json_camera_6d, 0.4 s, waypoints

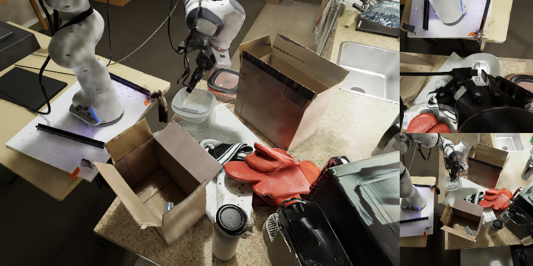R -35 -180 1012, -44 59 68, 30 -62 73, 40. Camera 845, 0 -64 -77
{"arm": {"position": [-0.035, -0.180, 1.012], "rotation": [-0.848, -0.522, -0.096, 0.297, -0.616, 0.730], "gripper": 0.040}}

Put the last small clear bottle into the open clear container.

{"arm": {"position": [-0.014, -0.134, 0.865], "rotation": [-0.805, -0.585, 0.099, 0.501, -0.581, 0.641], "gripper": 0.046}}
